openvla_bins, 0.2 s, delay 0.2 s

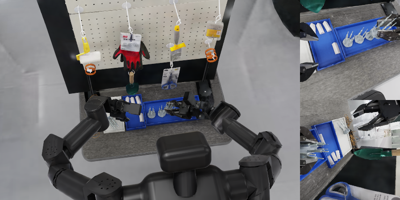R 91 37 1822, -85 -6 52, 32 -85 42, 30. L -107 63 1778, 34 23 91, -18 97 -18, 44. Camera 1761, 0 -46 -89

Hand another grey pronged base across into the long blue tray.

141 124 131 126 140 146 0 117 132 136 131 117 155 115
